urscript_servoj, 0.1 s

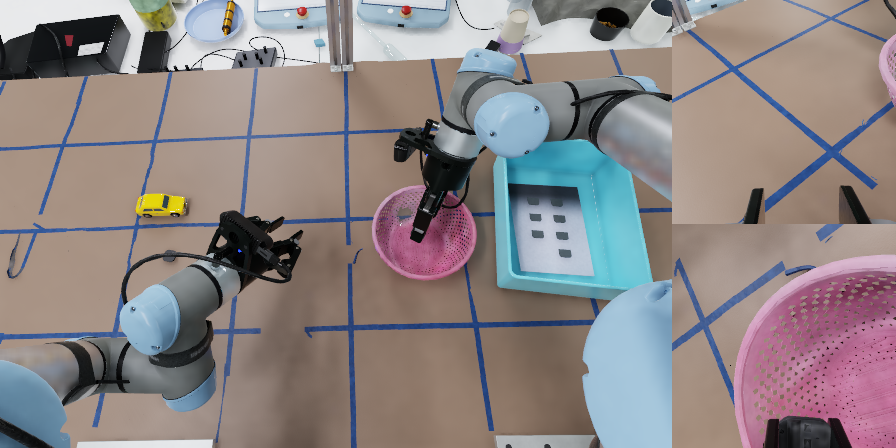R joints 93 -66 95 -91 -74 -62, 468 -139 110, -47 26 -84, 73 -42 -54, 29. L joints -92 -109 -147 35 64 27, 471 106 135, 67 -47 -57, -62 -78 -8, 42. Camera 167 -10 806, 42 4 -91, -2 -100 -5
servoj([1.6253, -1.1524, 1.6643, -1.5949, -1.2993, -1.0818]) # right
rq_move(170) # right
servoj([-1.6044, -1.8990, -2.5732, 0.6188, 1.1186, 0.4672]) # left
rq_move(132) # left

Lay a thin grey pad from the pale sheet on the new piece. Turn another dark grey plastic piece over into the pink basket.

servoj([1.6372, -1.2445, 1.8211, -1.8480, -1.3945, -1.0260]) # right
rq_move(255) # right
servoj([-1.5744, -1.7919, -2.5258, 0.3121, 1.1422, 0.5782]) # left
